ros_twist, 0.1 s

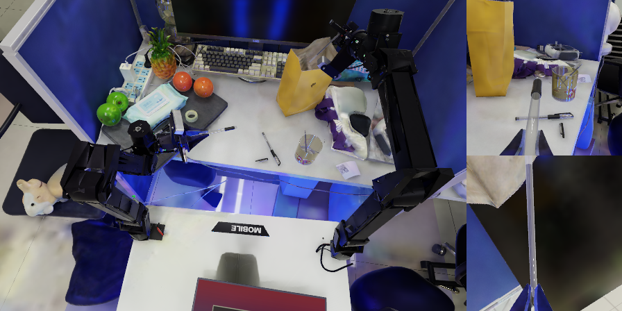R 502 -230 392, 90 19 -40, 6 84 54, 3. L 276 136 177, 33 -94 0, -94 -33 2, 8. Camera -176 14 894, 47 3 -88, 9 -100 1

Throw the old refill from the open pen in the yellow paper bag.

right_twist: {linear: {x: 0.044, y: 0.003, z: 0.008}, angular: {x: -0.09, y: -0.06, z: 0.02}}
right_gripper: {position: 0.000}
left_twist: {linear: {x: 0.000, y: 0.000, z: 0.000}, angular: {x: 0.00, y: 0.00, z: 0.00}}
left_gripper: {position: 0.000}
